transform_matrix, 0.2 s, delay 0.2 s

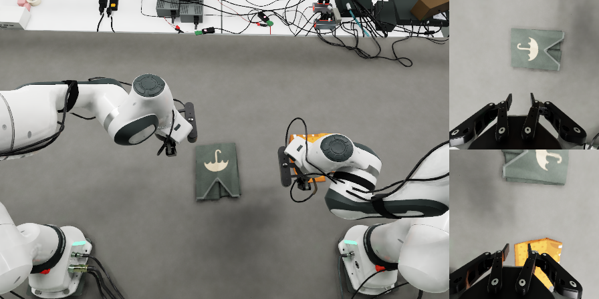R 241 -281 109, 13 -2 -99, 99 7 13, 49. L 325 158 163, 0 0 -100, -99 -16 0, 50. Camera -49 4 1023, 39 -3 -92, -1 -100 3
right matrix: -0.070 0.989 0.134 0.241 0.997 0.073 -0.015 -0.281 -0.025 0.132 -0.991 0.109; gripper: 0.049
left matrix: 0.160 -0.987 0.004 0.325 -0.987 -0.160 -0.003 0.158 0.003 -0.004 -1.000 0.163; gripper: 0.050

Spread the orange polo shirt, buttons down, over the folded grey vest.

right matrix: -0.064 0.997 0.052 0.256 0.994 0.068 -0.088 -0.336 -0.091 0.046 -0.995 0.109
left matrix: 0.171 -0.985 0.003 0.340 -0.985 -0.171 0.001 0.155 -0.001 -0.003 -1.000 0.165; gripper: 0.049
